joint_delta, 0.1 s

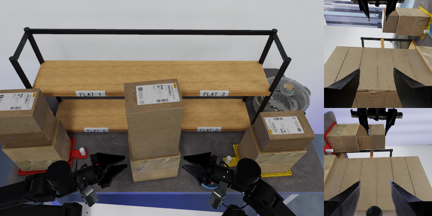R joints 50 22 42 -21 -20 -90, 110 -103 347, 35 94 -2, 6 0 100, 46. L joints -82 23 42 -18 -18 91, 104 94 348, 43 -90 -2, -6 -1 -100, 49. Camera -246 -16 1084, 61 -1 -79, 2 -100 2

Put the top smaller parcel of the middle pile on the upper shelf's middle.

R497513517489503504501 L496512518485487491501
